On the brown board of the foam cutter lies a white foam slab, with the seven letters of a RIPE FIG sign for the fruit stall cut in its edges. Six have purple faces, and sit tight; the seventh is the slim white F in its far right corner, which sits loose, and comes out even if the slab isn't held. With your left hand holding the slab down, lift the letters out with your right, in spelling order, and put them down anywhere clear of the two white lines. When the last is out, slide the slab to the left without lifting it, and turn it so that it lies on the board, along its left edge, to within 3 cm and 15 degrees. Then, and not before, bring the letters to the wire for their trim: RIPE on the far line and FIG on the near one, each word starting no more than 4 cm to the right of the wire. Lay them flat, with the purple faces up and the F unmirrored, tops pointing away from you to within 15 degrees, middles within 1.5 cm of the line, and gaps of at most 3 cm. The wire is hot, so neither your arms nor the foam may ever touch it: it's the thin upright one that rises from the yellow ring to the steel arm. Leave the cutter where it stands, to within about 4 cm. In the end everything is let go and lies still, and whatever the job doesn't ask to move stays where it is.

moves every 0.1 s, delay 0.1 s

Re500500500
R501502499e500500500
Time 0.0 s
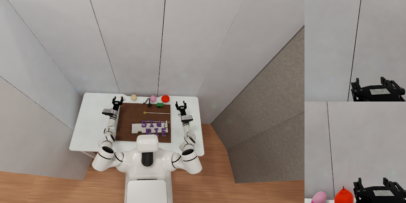C562 R565822420487501599599507513063e563778312 L426820431515503599598483486062e424776318

R502504499499500499500e500500499
R505506498498501499500e498500501
R505507498498501498500e497500502
R504508497498500498500e497500501
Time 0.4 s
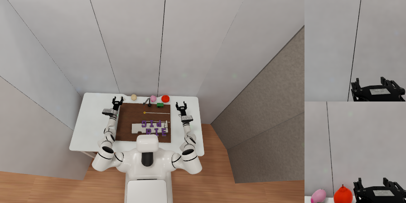C562 R566824420487503599599506513063e564778311 L426820431515503599598483486062e424776318

R504509497497500498500e497501500
R508509497497501498500e495501500
R509509497497501497500e495501500
R507508497497501497500e495502499
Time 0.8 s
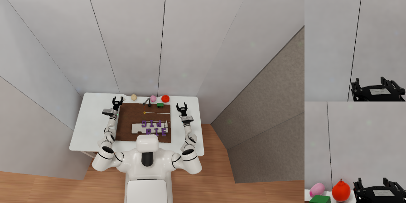C562 R568827418487507599599503513063e564778311 L426820431515503599598483486062e424776318

R508508497497502498500e495503498
R505505499499501497500e498503496
R504505499499500497500e503503494
R509504498498501498500e499503496
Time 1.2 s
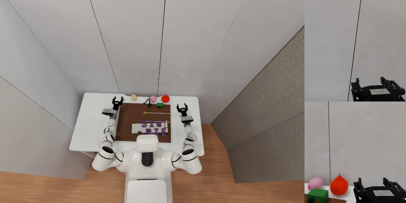C562 R569830418487511599599498513063e563779310 L426820431515503599598483486062e424776318

R509501500499501497500e494503497
R501500502e497503496
R500501502499500499500e498503495
R503498503500500498500e495503495
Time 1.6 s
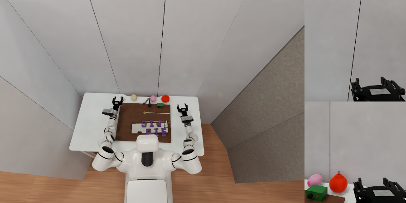C562 R570831418487513598599495514063e563779309 L426820431515503599598483486062e424776318

R498496503e497503495
R495497503500499500500e496504495
R493496504e497503495
R490497503501498500500e499502496
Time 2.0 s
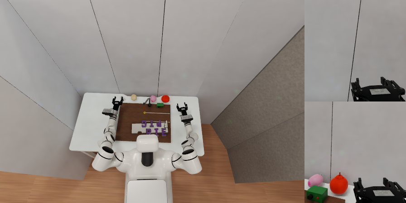C562 R568829420485512598598492516063e562780307 L426820431515503599598483486062e424776318

R488497503501498501500e501501497
R487496504501498502500e499502496
R487496503501498502500e498502496
R485499502499498503500e498503495
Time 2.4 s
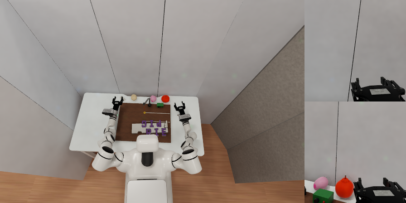C562 R563828421482511598598493519063e562781306 L426820431515503599598483486062e424776318

R486498502500498503500e498503494
R485499500500498502500e500501497
R486500500500498502500e500501497
R489499500500499503500e499501499
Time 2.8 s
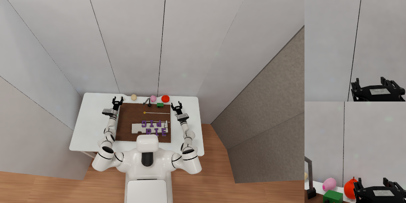C562 R555827421476511597597496524063e562782305 L426820431515503599598483486062e424776318

R488501500499498503500e499501499
R490500500e500500499
R493501499500499501500e500500499
R498501500e500500500
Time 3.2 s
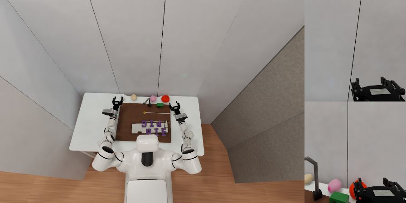C562 R550828421474511596596499526063e562782304 L426820431515503599598483486062e424776318

Re500500500
R500497501
hold
hold
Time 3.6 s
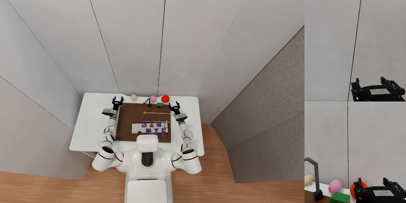C562 R550827421474510596596500527063e562782304 L426820431515503599598483486062e424776318

R499502499
hold
hold
R500498501
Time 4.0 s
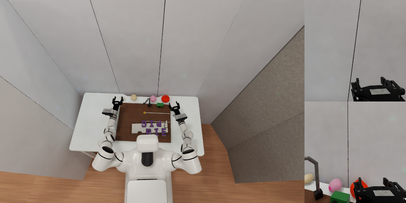C562 R550828421473511596596500527063e562782304 L426820431515503599598483486062e424776318

hold
hold
hold
R492502490495501500500 L507504490498506503500
R485504481490502499500 L514507481496512507500
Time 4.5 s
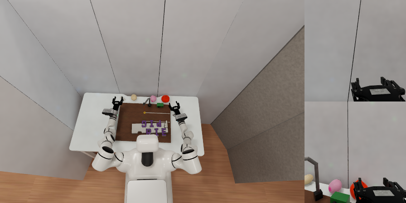C562 R548827420473512596596500527063e561782302 L427820430517503599597483484062e424777316

R484507472488504498500 L513510475495513510500e501522458
R489508470487505498500 L515511470496514512500
R490508470487505497500 L514514470495515510500
R496507472488505495500 L512511473495514510500
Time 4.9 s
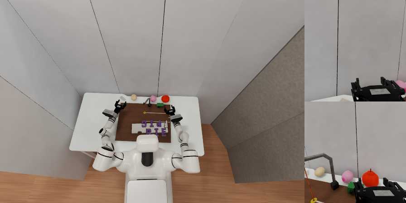C562 R537829410474529592597506525063e562786283 L435824421537513592593493464062e423782305

R499506473488505494500 L513510474495515511482
R501504475488504494500 L513510474496515511482
R495503476488503497500e521490510 L512510474496515511489
R488503476487503498500e505497508 L513510473495516510500
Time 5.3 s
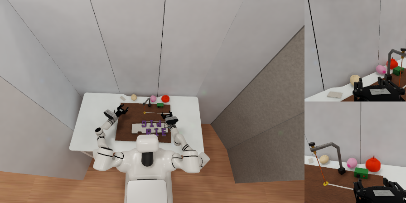C562 R532832398481546586598504520063e580781283 L443828410554526580583501444046e417782299

R481505473487503500500 L513509474496516510500
R479503474487503499500 L513509475496515511500
R479504474487503499500 L515510474495515510500
R476503474488502500500 L514509474496516510500
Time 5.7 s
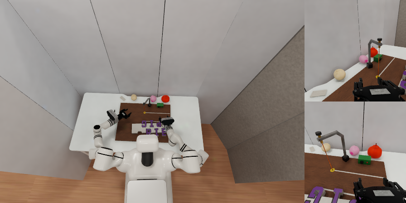C562 R526835386487563577599503514063e578781287 L451833399566540563567506426045e411780299

R476505473487502499500 L514509474496516510500e485491507
R475504473487502499500 L516508475496516510500
R474503473487502500500e479502524 L514507476496516510500
R476503473487502500500e479499526 L515508476496516510500
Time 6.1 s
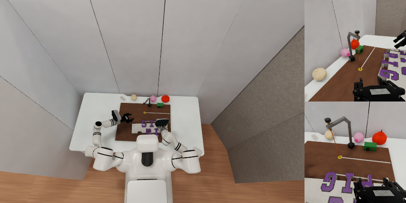C562 R518837374491577564599504510063e570784293 L458837387572554543547507412045e406777301

R476502474488501499500 L516508476496517510500
R475503473488502499500 L516508475496517510500
R475504472487502499500e473496523 L516507476496516510500
R475504472486502499500e475493526 L517508476496516510500
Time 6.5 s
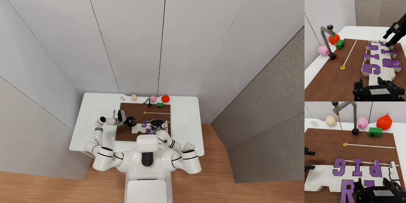C562 R509839362495587548600503505063e559784300 L466842376571567521524505403045e405774307

R486501486493500499500 L510503487499510506500
R486501486494500499500 L509502489499509504500
R488503483492501499500e489491519 L509506484497510506500
R485502483492500499500 L511505485497510506500
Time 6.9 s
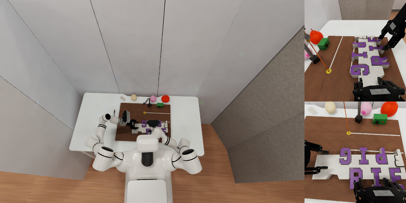C562 R503840354497593536600502502063e552781307 L471844369567574507508502400045e406772312

R494501492496499498500 L507502492499506503500
R494501493497500499500 L503501498
R494502491496501500500e498491515
R494501492496500499500e498490515
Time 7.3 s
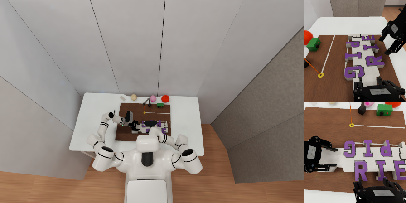C562 R499841349498596529600502501063e549778312 L473845366564576501501500400045e408771315

R498500497
R498501496498500499500
R497502494497501499500e498491511
R496501494497501499500e499489515
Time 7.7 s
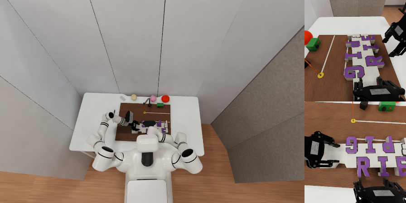C562 R497841346499597525600501501063e547776316 L473845366564576501501500400045e408771315

R497500498498499499500
hold
hold
hold
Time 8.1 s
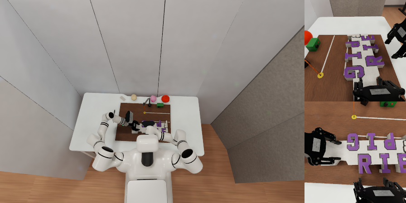C562 R496841345500597522600500501063e546773319 L473845366564577501501500400045e408771315

hold
L499502501
L497505501
L498504502
L498503503
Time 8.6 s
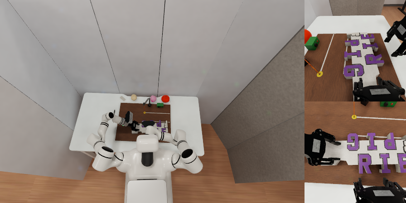C562 R496842345500597522600500501063e546773319 L472847366564577500500500400045e408771316

L498504504
L498503503
L499503503
L499504504
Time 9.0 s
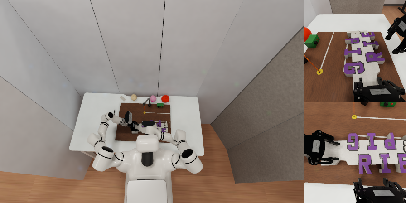C562 R496842345500597522600500501063e546773319 L471849367564577500500500400045e409771316

L499503504
L500502503
L501503502
L501503502
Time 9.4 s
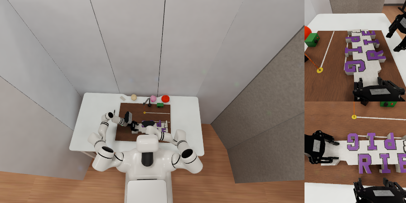C562 R496842345500597522600500501063e546773319 L470851367564577500500500400045e410771317

L501502502
L501502502
L501502502
L501504501
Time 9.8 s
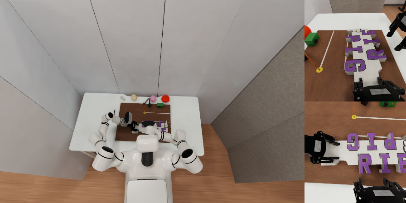C562 R496842345500597522600500501063e546773319 L470851367564577500500500400045e410771317

L500500500
L500500500
hold
hold
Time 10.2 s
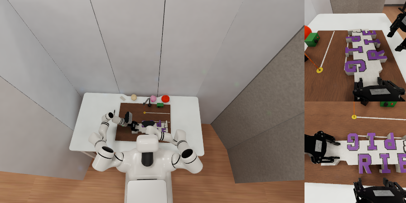C562 R496842345500597522600500501063e546773319 L471851368564576500501500400045e411771317

L500502500
L500503500
L499503500
L499503500
L499503500
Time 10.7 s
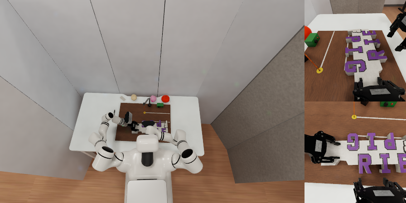C562 R496842345500597522600500501063e546773319 L471852368565576500500500400045e411771317

L499503500
L499503500
L499503500
L499503500
L499503500
R498509504 L499503500
R495519509 L499503500
R495524509500499500500 L499503500
R494525508e501492510 L499503500
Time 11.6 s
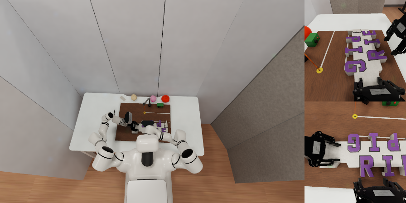C562 R495846348500597523600500501063e546773319 L471852368565576500501500400045e411771318

R497523506e502490512 L499503500
R501519510 L499503500
R502514506 L499503500
R501509502 L499503500
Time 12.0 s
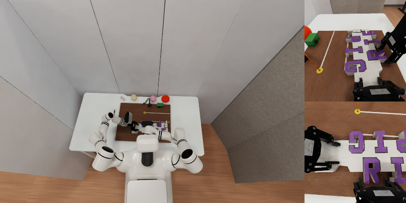C562 R494855350500597522600500502063e546771322 L471852368565576500501500400045e411771318

R499505499500499500467e501493507 L499503500
R500502499500499500467e501493508 L499503500
R501499503501499500480 L499503500
R501499503501500500489 L499503500
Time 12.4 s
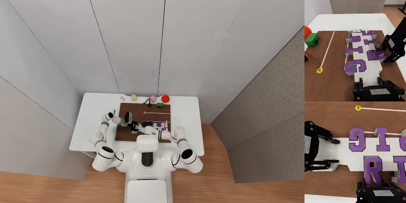C562 R494858350499598522600500503042e546770323 L471852368565576501501500400045e411771318

R501499503501500500489 L499503500
R501499503501500500489 L499503500
R501494504 L499503500
R500489504 L499503500
R500484504 L498503499
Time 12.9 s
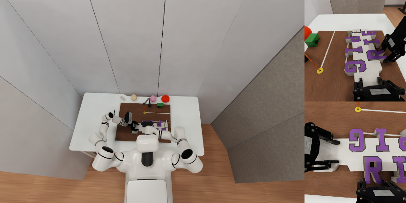C562 R494857350499598522600500503042e547770323 L471851368565576501501500400045e411771318

R499481503e500483515 L498503499
R499480502e500480517 L497503499
R499478504 L497504499
R498486503 L496506499
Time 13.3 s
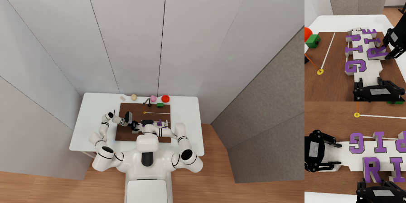C562 R494849351500598522600500502042e547765328 L472851368566575501501500400045e411771318

R498494501 L495507498
R497497500 L494508498
R497498500 L494508498
R497498500 L494508498
